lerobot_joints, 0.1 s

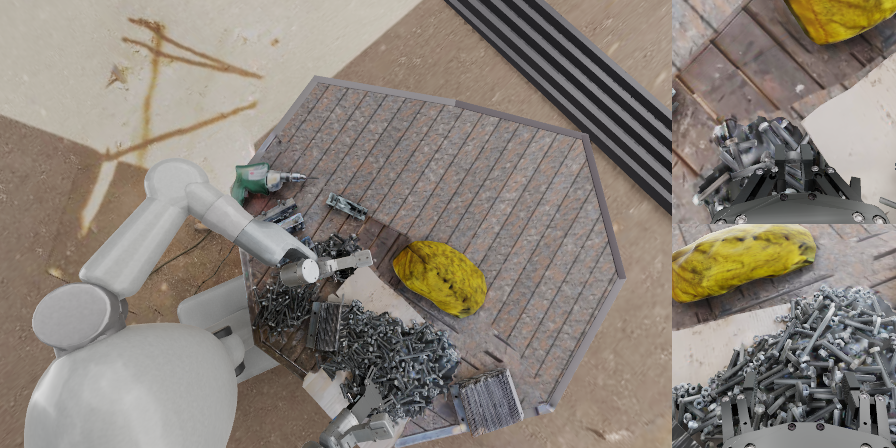R joints -7 20 -1 -126 27 61 -9, 465 -224 184, 82 13 -56, 15 -99 -1, 69. L joints -71 40 95 -99 -115 20 52, 518 114 107, 58 -13 -81, -17 -99 3, 12. Camera 474 155 970, 4 11 -99, 93 -38 0
{"right_j1.pos": -7.3, "right_j2.pos": 19.8, "right_j3.pos": -1.1, "right_j4.pos": -126.2, "right_j5.pos": 27.3, "right_j6.pos": 60.5, "right_j7.pos": -9.5, "right_grip.pos": 100, "left_j1.pos": -70.8, "left_j2.pos": 39.7, "left_j3.pos": 94.8, "left_j4.pos": -98.8, "left_j5.pos": -115.1, "left_j6.pos": 20.1, "left_j7.pos": 51.9, "left_grip.pos": 17}

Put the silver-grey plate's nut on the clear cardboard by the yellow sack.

{"right_j1.pos": -7.3, "right_j2.pos": 19.8, "right_j3.pos": -1.1, "right_j4.pos": -126.2, "right_j5.pos": 27.3, "right_j6.pos": 60.5, "right_j7.pos": -9.5, "right_grip.pos": 100, "left_j1.pos": -72.2, "left_j2.pos": 37.7, "left_j3.pos": 96.5, "left_j4.pos": -96.6, "left_j5.pos": -109.8, "left_j6.pos": 24.7, "left_j7.pos": 43.2, "left_grip.pos": 0}
